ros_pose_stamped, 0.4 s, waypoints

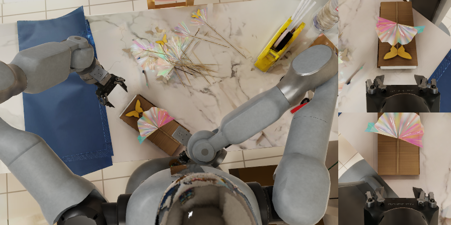R 166 -34 58, 8 10 -99, 74 -68 -1, 69. L 372 195 57, -29 -31 -91, -74 67 1, 73. Camera 89 39 1271, 17 -2 -98, -9 -100 0
right_pose: {position: {x: 0.1659, y: -0.0335, z: 0.0576}, orientation: {x: -0.913, y: -0.402, z: -0.056, w: 0.029}}
right_gripper: {position: 0.0692}
left_pose: {position: {x: 0.3715, y: 0.1949, z: 0.0572}, orientation: {x: 0.395, y: -0.893, z: 0.084, w: 0.198}}
left_gripper: {position: 0.0734}

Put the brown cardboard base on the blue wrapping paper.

right_pose: {position: {x: 0.1773, y: -0.0246, z: 0.0194}, orientation: {x: -0.912, y: -0.406, z: -0.054, w: 0.026}}
right_gripper: {position: 0.0698}
left_pose: {position: {x: 0.3650, y: 0.1855, z: 0.0155}, orientation: {x: 0.394, y: -0.894, z: 0.084, w: 0.197}}
left_gripper: {position: 0.0732}
